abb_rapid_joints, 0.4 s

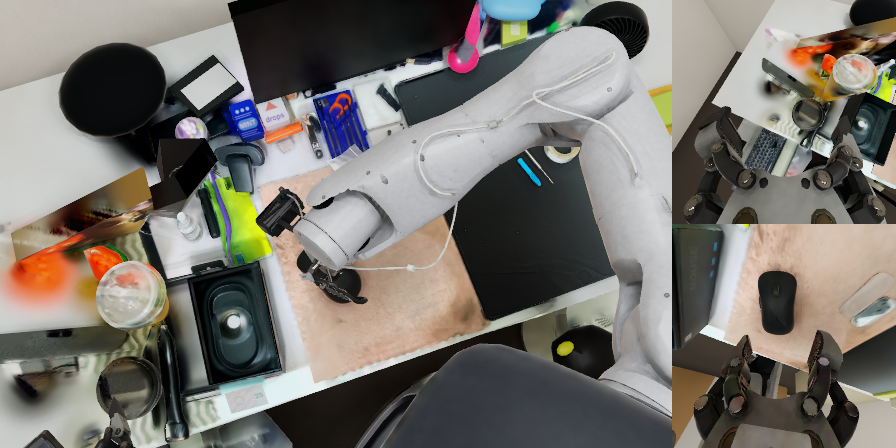R joints 2 -48 -23 -104 34 57 38, 356 -160 85, 2 3 -100, -2 -100 -3, 80. L joints 88 -83 -93 -127 79 -6 -65, 459 248 231, 81 -10 -57, -14 -99 -2, 121. Camera 225 5 1162, 15 -19 -97, -78 -63 0
T_ROB_R: MoveAbsJ [2.2,-48.4,-22.9,-103.6,34.2,57.2,37.6], vmax, fine, tool0;
T_ROB_R: g_MoveTo 80.5;
T_ROB_L: MoveAbsJ [88.0,-83.5,-93.2,-127.4,78.6,-6.2,-64.8], vmax, fine, tool0;
T_ROB_L: g_MoveTo 120.6;

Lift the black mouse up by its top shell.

T_ROB_R: MoveAbsJ [4.4,-52.6,-25.2,-100.8,37.1,57.1,37.4], vmax, fine, tool0;
T_ROB_R: g_MoveTo 81.8;
